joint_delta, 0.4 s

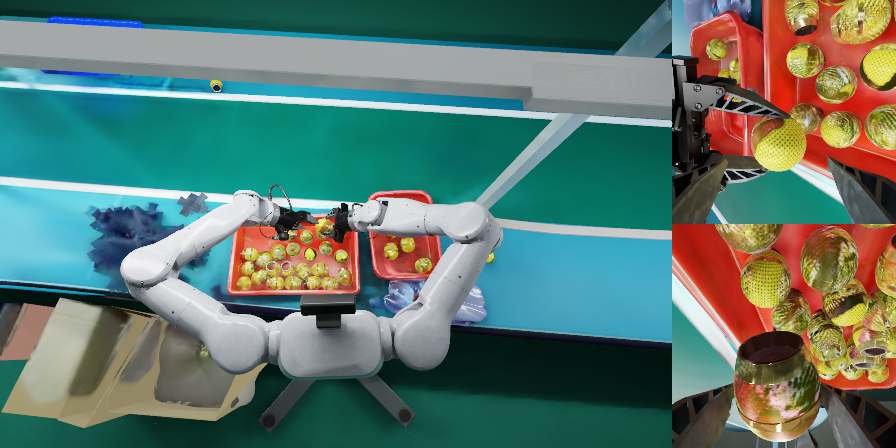R joints 16 -55 -50 -104 -97 0 -14, 393 19 161, 13 71 -70, -98 18 0, 54. L joints -8 -32 29 -103 25 -39 -11, 390 67 204, 4 -71 -70, 2 70 -71, 68. Camera -14 -18 1310, 34 0 -94, -3 -100 -1

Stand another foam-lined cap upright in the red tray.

R501500500499499499501470 L543465498526526528552499
